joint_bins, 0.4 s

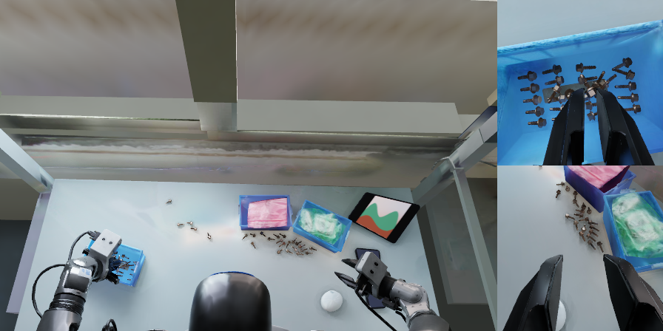R joints 12 -106 44 0 81 -50 47, 188 -246 131, 47 69 -54, 82 -57 -2, 32. L joints 12 87 7 -2 -52 42 -31, 213 320 47, 35 -19 -92, -43 -90 2, 9. Camera 1 -7 1031, 45 -1 -89, 1 -100 2

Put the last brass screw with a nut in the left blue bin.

128 128 128 128 128 128 128 98 113 123 111 134 130 131 130 0
